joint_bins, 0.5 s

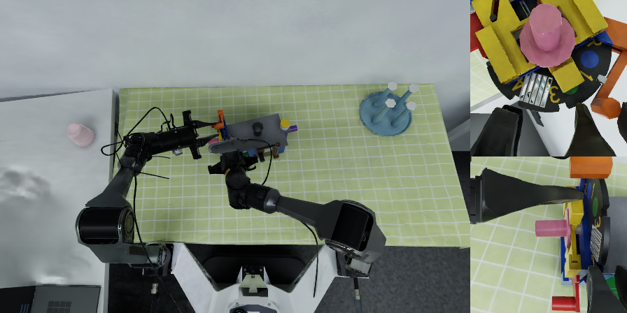R joints 67 106 -77 -53 46 83, 300 61 161, 69 15 -71, 23 -97 1, 14. L joints 0 92 -53 -83 54 -33, 366 116 195, 42 -80 -43, 86 19 48, 28. Camera -4 -1 999, 33 5 -94, 0 -100 -6

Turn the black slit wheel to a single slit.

124 134 127 125 122 130 33 122 133 126 123 123 131 72
